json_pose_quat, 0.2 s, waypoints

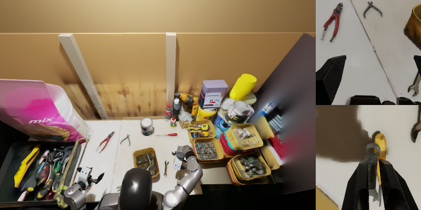R 282 -219 50, -1 2 -100, 30 95 2, 11. L 160 291 187, 76 -27 -59, -31 -95 4, 82. Camera -50 -61 1051, 66 0 -75, 3 -100 2
{"right": {"position": [0.282, -0.219, 0.050], "rotation": [0.009, -0.154, -0.988, -0.010], "gripper": 0.011}, "left": {"position": [0.160, 0.291, 0.187], "rotation": [0.089, 0.882, -0.130, 0.445], "gripper": 0.082}}

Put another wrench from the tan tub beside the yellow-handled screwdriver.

{"right": {"position": [0.283, -0.228, 0.026], "rotation": [0.005, -0.161, -0.987, 0.000], "gripper": 0.000}, "left": {"rotation": [0.088, 0.882, -0.130, 0.445]}}
